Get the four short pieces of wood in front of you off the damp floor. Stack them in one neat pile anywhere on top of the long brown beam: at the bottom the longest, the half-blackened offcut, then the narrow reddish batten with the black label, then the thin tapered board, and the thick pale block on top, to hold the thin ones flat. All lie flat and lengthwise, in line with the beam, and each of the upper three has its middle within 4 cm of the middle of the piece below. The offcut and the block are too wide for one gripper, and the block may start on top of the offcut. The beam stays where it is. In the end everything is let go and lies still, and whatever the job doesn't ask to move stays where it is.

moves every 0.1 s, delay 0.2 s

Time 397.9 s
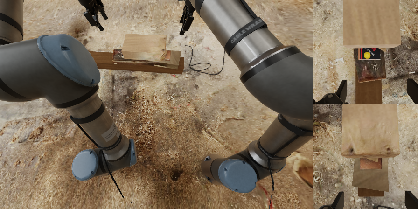C568 R526612402474597502510501600088 L426611412526597498490500400087

R501498500
R501498500
hold
hold
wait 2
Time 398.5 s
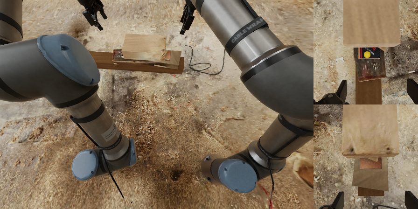C568 R526611402474597502510501600088 L425611412526597498490500400087

hold
hold
hold
hold
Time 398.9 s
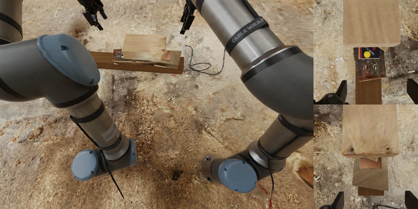C568 R526611402474597502510501600088 L425611412526597498490500400087

hold
hold
hold
hold
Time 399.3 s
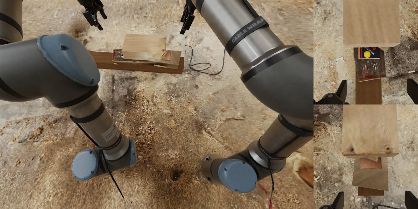C568 R526611402474597502510501600088 L425611412526597498490500400087

hold
hold
hold
hold
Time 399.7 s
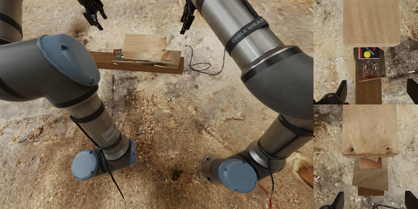C568 R526611402474597502510501600088 L425611412526597498490500400087

done
